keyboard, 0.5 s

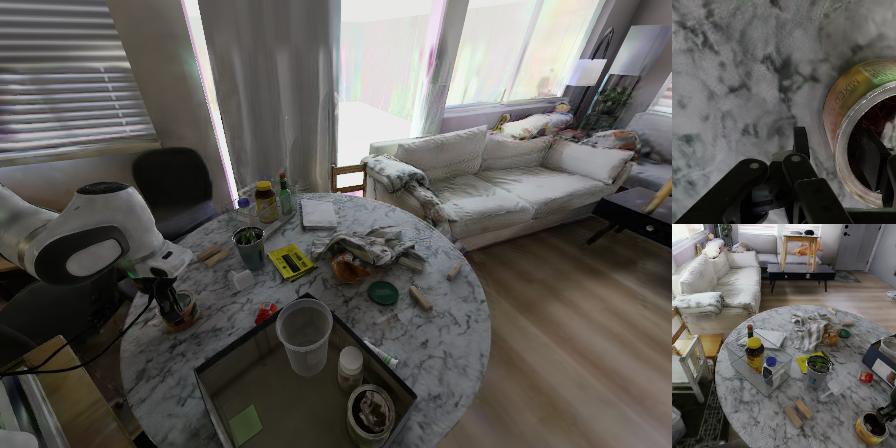R -381 541 388, 1 100 -1, -57 1 82, 36. Camera 606, 0 57 82, 100 0 0

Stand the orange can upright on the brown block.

> f2 x1
